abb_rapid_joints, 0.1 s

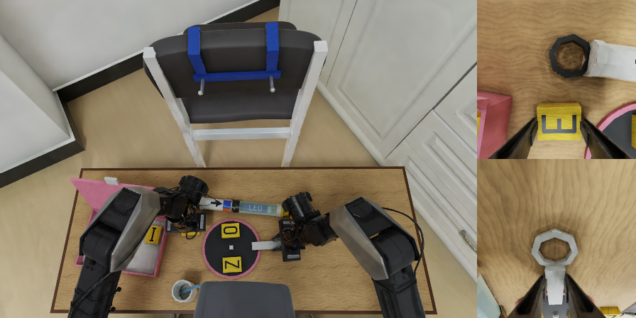R joints 27 133 -67 -3 16 112, 320 -85 313, -3 45 -89, -100 -7 -1, 22. L joints -25 136 -85 22 7 -28, 362 166 315, 0 -1 -100, 8 -100 1, 52. Camera 160 -1 1276, 41 3 -91, 2 -100 -2
T_ROB_R: MoveAbsJ [26.7,133.1,-67.0,-3.3,15.9,111.7], vmax, fine, tool0;
T_ROB_R: g_MoveTo 22.1;
T_ROB_L: MoveAbsJ [-25.4,136.3,-85.0,22.1,7.0,-27.5], vmax, fine, tool0;
T_ROB_L: g_MoveTo 51.6;

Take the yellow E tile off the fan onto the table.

T_ROB_R: MoveAbsJ [26.5,133.8,-66.9,-3.8,15.3,111.9], vmax, fine, tool0;
T_ROB_R: g_MoveTo 8.8;
T_ROB_L: MoveAbsJ [-25.3,136.6,-85.5,23.1,6.9,-27.5], vmax, fine, tool0;
T_ROB_L: g_MoveTo 35.6;
